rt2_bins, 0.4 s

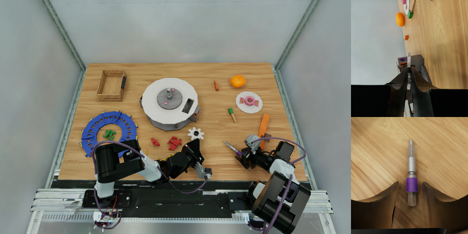R 197 -278 19, 60 63 -49, 73 -69 0, 42. L 231 -79 80, 65 -72 -24, -18 17 -97, 6. Camera -142 -3 941, 50 2 -86, 2 -100 -2

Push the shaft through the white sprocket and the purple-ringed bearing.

0 128 128 128 128 128 128 255 128 128 128 128 128 128 255
